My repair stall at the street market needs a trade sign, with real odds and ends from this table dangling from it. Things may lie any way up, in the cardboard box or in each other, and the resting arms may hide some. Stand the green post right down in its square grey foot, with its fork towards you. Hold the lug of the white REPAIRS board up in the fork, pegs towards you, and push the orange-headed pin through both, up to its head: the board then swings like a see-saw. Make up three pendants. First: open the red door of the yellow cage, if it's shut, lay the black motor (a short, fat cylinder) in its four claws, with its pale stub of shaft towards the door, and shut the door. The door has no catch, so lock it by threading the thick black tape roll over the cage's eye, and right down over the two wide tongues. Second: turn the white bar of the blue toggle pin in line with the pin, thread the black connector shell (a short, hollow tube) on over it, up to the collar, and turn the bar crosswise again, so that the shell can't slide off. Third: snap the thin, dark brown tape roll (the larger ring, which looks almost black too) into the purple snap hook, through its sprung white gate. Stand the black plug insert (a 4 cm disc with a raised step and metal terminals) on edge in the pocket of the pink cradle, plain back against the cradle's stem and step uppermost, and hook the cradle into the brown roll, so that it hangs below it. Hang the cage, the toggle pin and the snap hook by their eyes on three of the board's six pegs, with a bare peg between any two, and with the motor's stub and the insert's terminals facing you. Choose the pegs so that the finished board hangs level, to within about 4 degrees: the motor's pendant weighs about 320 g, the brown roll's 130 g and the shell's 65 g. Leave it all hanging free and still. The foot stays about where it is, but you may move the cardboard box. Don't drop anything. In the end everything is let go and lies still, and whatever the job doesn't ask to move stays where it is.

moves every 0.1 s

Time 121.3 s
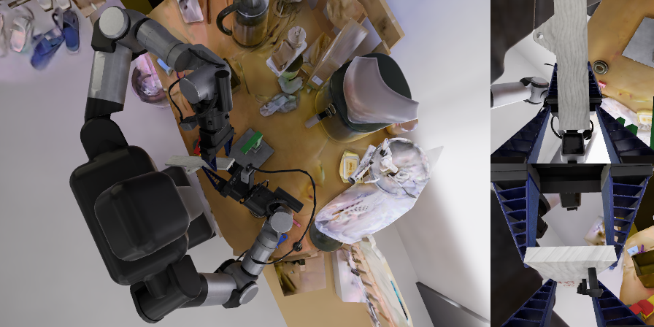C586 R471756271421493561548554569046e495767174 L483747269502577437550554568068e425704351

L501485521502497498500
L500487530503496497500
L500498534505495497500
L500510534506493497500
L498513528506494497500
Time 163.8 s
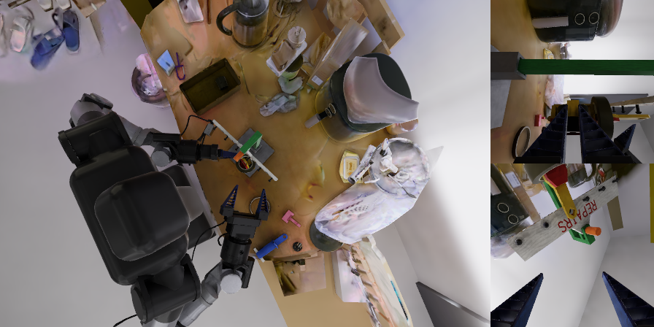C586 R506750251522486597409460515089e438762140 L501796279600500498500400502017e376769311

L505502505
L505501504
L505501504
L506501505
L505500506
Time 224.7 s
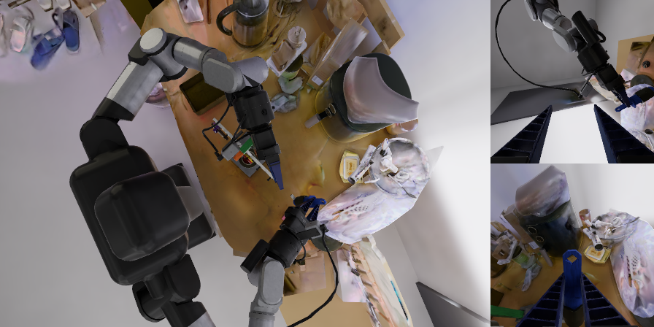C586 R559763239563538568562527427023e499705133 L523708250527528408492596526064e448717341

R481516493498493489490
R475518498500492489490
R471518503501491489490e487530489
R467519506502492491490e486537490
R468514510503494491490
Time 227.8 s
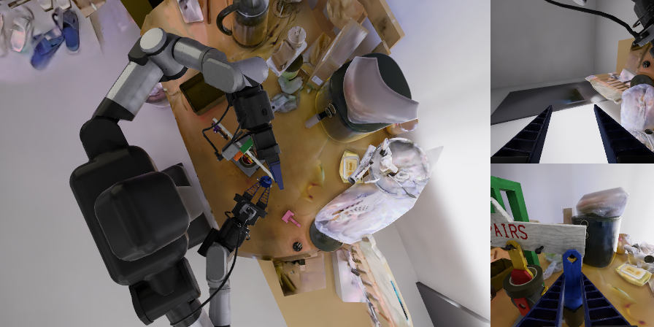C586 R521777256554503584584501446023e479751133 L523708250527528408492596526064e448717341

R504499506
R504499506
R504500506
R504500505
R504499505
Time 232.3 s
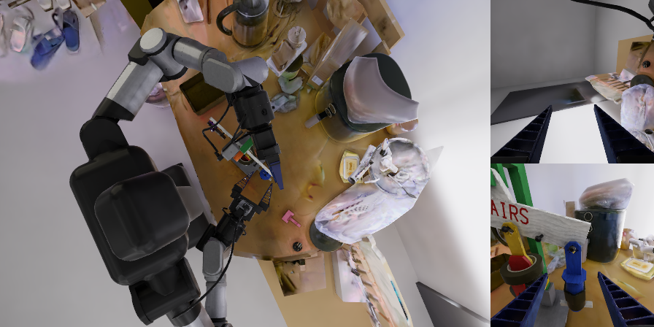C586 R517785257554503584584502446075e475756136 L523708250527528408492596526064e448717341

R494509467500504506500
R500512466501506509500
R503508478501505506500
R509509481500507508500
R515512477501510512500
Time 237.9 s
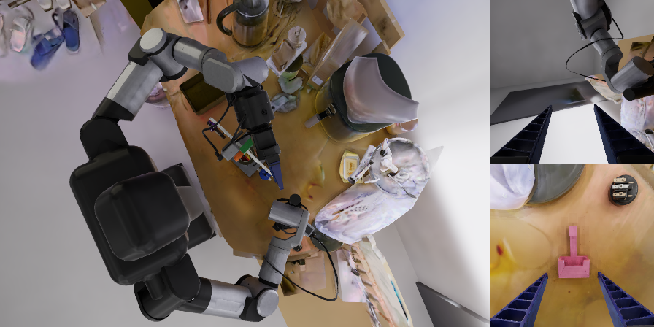C586 R544833220516598488436501423075e510751169 L523708250527528408492596526064e448717341

R499506499e502498501
R501504499
R501506499
R501507499
R499506500
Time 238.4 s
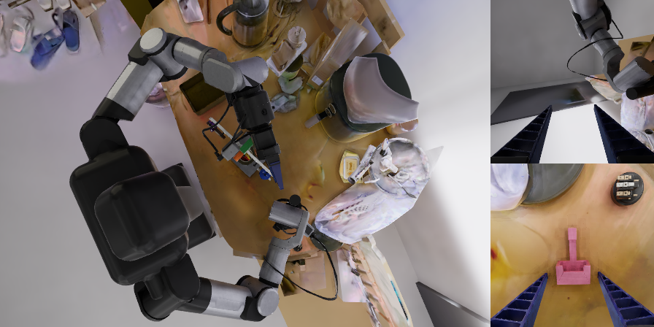C586 R545835219516598487436501423075e510751169 L523708250527528408492596526064e448717341

R499503500
R499502500
hold
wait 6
R500500500499500500460
R500500500499500500460
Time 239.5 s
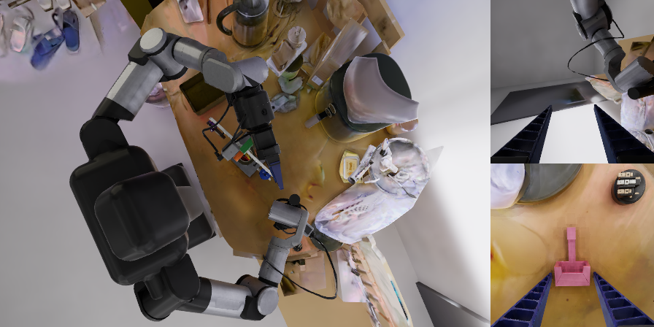C586 R544836219516598487436500423054e510751170 L523708250527528408492596526064e448717341

R500499500500500500460
R501499500500500500460
R501499500500500500460
R501499500500501499460
hold
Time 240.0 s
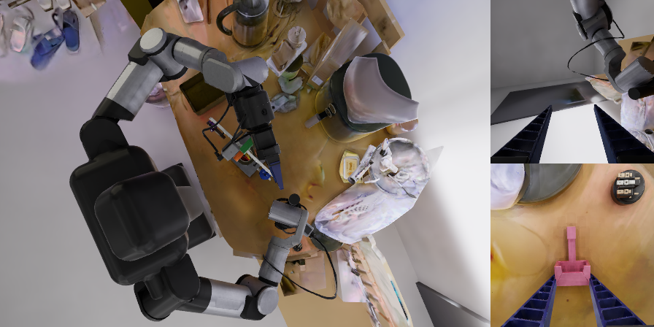C586 R545836219516598487436500423045e510751170 L523708250527528408492596526064e448717341

hold
hold
hold
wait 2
R500497500 L501501501500499502485
R500494500 L502502501499498503485
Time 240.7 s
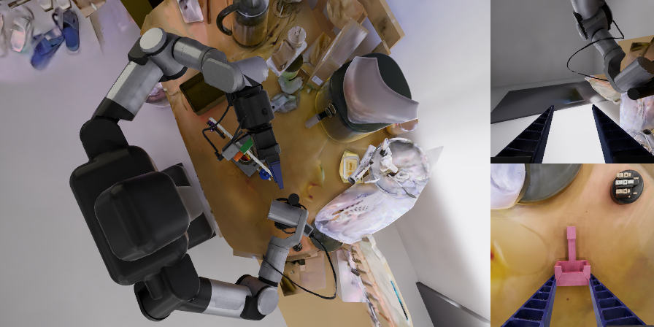C586 R544836219517598486436500423045e510751169 L523708251528528408490596526055e447717341

R500488501500499500490 L504505503498497507490
R500483502501498499490 L506507504497496511500
R500482505502496495490 L508509507496494514500
R498484506502494493490 L509509507495493516500
R495490507502491491490 L510510508495492517500
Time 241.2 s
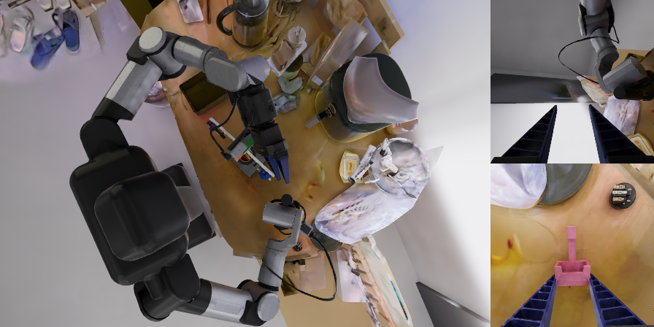C586 R544828221525596489442506419045e510749166 L527712253530528409466592517049e447717341

R494494507502489489490 L510510508495492516500
R492496508502487489490 L509510508494493516500
R493495509502487489490 L509511508494493516500
R494493508501487489490 L510511508495492516500
R494492508501487490490 L509511508495492516500
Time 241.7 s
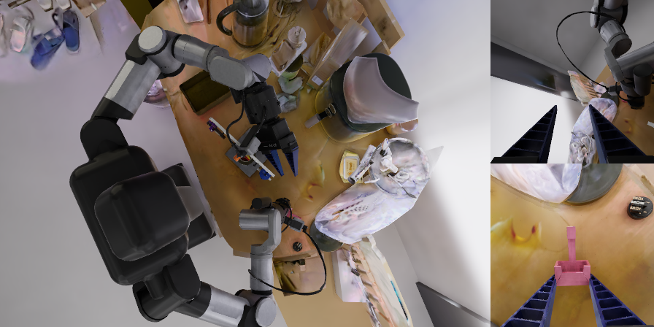C586 R542825225546589500464519409045e507749160 L531718257534529410438578502049e446716342

R496490508501487491490 L509511508494493516500
R497488508501486491490 L509511509494492516500
R499485508500485491490 L508511509494492516500
R500483507499485491490 L508511508494492516500
R504479507499485492490 L509512509494492516500
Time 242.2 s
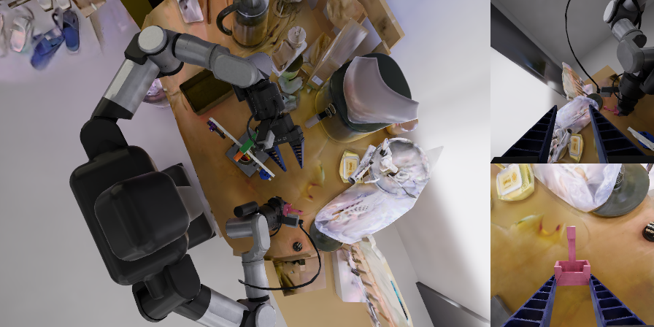C586 R542817228559580513491522403045e507745155 L535724262538529412419556484049e446715342

R505476507498485493490 L508512509494492515500
R508471508498485493490 L508512510494492516500
R508468508498484493490 L507512509494492516500
R509466508498484493490 L507512509494492516500
R509465509499485493490e502479488 L507512509494491515500
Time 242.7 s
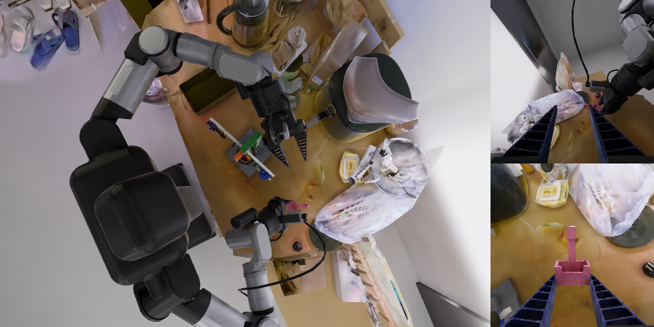C586 R546802231562573527522517404045e509735150 L539730266542531415410527466049e446714342

R509464510500485493490e499480487 L507512510494491515500
R507465510500485493490 L506512509494492515500
R506466510501486492490 L507513510494491515500
R505465512502486491490 L506513510494491515500
R504465512502485491490 L506513510494491515500
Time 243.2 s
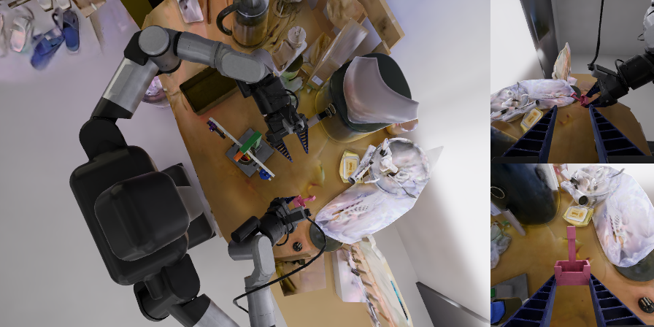C586 R549785236562564544548512413045e508723143 L542736271546534418414497450049e446714342

R503465513502485491490 L506512510494491515500
R504465514503487490490 L506512510494491515500
R503466515504487490490 L506512510493491515500
R503467518504486490490 L506513510493490514500
R504468521503487490490 L505514510494490514500
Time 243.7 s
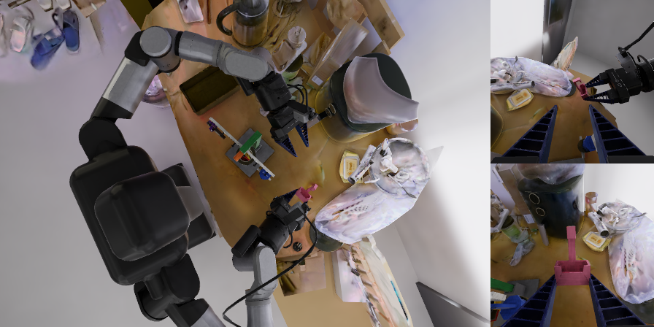C586 R550769245559551563570506429045e505713138 L545743276550538422428467438049e446713342

R504480513502493494490 L502508506497495508500
R506484517502493496490 L503506506497495507500
R507483525501490495490 L503509507495493511500
R507484523502493495490e507508508 L503509507496494509500
R507490525501494497490e510512513 L503508506496494508500
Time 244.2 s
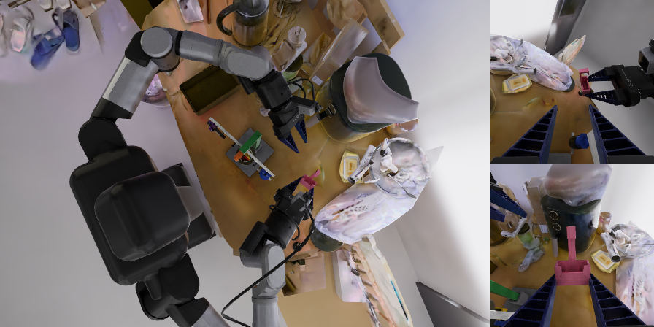C586 R552761255553545572580501440045e508713141 L546747279552541425442452434049e446713342

R507494529500493499490 L503508506495494509500
R508492529500494498490 L503508507496494509500
R506495517500497499490 L501505503498497505500
R505498514500498500490 L501504501498498504500
R505499515499497500490 L501504502497497505500
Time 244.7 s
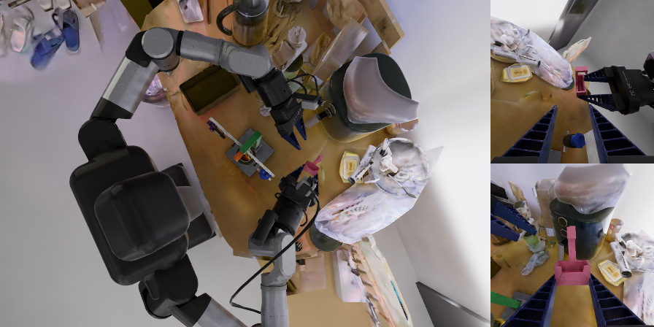C586 R554759266547545576585500447045e513716148 L547750282553542427454442433049e447713341

R504499516 L501505502498497504500
R504499513500498500490 L500503501499498503500
R503500510 L500502501499498503500
R503499508 L501501501
R502499505 L501501501
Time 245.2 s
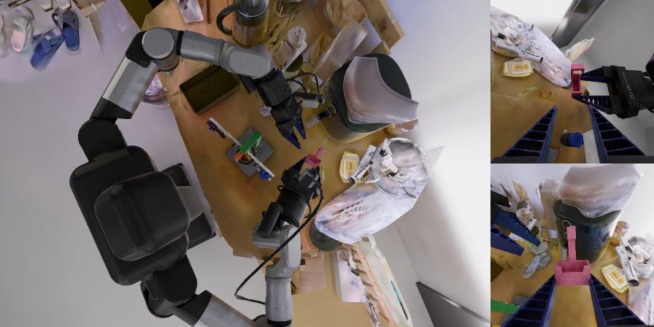C586 R556759271545545577586500449045e516717153 L547752283553544428459438433049e447713341

R502500504499499501490 L501501501499499501500
R502500506 L500502500499499502500
R502498508 L500503500499499503500
R502499507500499500490 L500502500
R502499504
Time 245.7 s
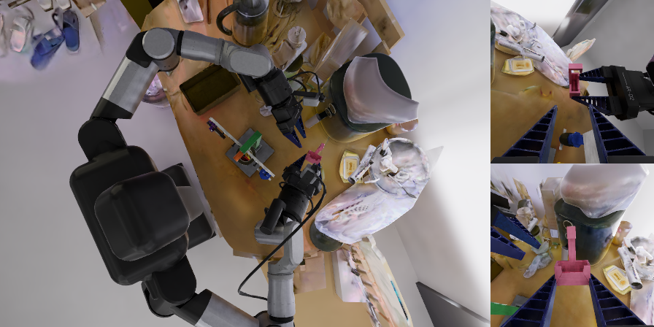C586 R556760273544547577587500450045e517717155 L548752284554544428462436433049e447713341

R501499502
hold
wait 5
L504504495
L508507489500500499500
L509508487
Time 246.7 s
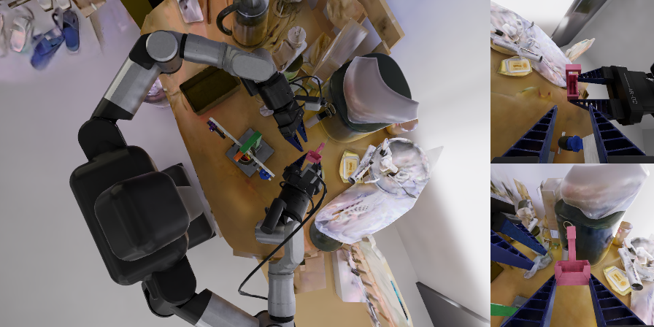C586 R556760274544547577587500451045e517717156 L549754280553544427462436433049e449714340

L508507490
L507507493
L506505494
L505503496501499499500
L504502497
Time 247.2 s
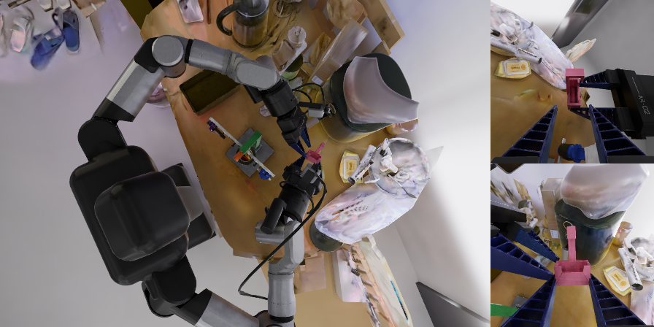C586 R556760274544547577587500451045e517717156 L552757277554544428462437433049e452715337

L503502496
L503503496
L504503497
L504503497
L503501498
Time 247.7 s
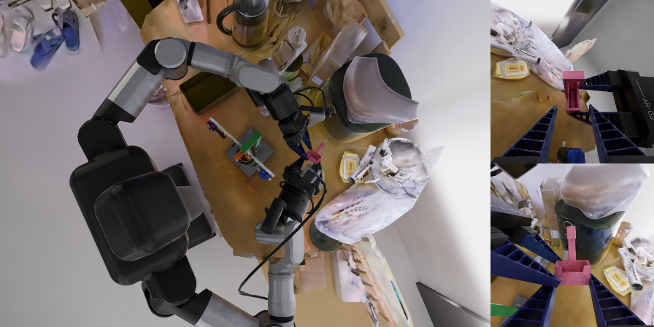C586 R556760274544547577587500451045e517717156 L553758274554544428462437433049e453716336

hold
hold
hold
hold
L500500501500500499460
L500500501500500500460
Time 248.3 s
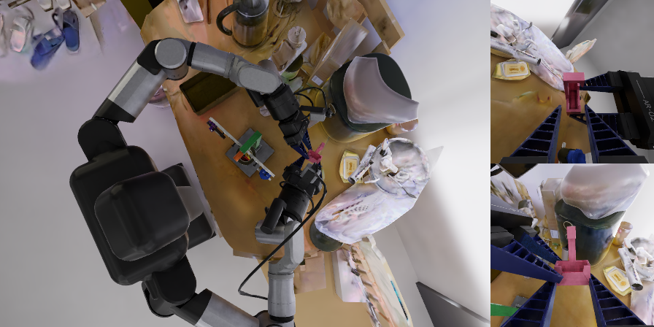C586 R556760274544547577587500451045e517717156 L554758275554544428461437433028e453716336

L500501500500500500464
L500500501500500500481
L500500501500500500481
L500500501500500500481
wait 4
R500500499500500500524
